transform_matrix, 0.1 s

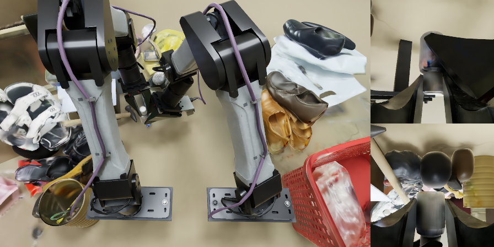R 277 143 146, -22 53 -82, -93 -38 0, 33. L 277 151 190, -31 -12 -94, 38 -92 -1, 23. Camera -85 3 743, 49 2 -87, 1 -100 -1
right matrix: 0.309 -0.926 -0.218 0.277 -0.762 -0.378 0.525 0.143 -0.569 0.004 -0.823 0.146; gripper: 0.033
left matrix: 0.871 0.380 -0.310 0.277 0.360 -0.925 -0.122 0.151 -0.334 -0.005 -0.943 0.190; gripper: 0.023

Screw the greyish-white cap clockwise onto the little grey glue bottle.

right matrix: 0.297 -0.930 -0.219 0.277 -0.780 -0.368 0.507 0.140 -0.551 0.020 -0.834 0.140; gripper: 0.000
left matrix: 0.874 0.380 -0.303 0.279 0.359 -0.925 -0.124 0.150 -0.327 0.000 -0.945 0.190; gripper: 0.038
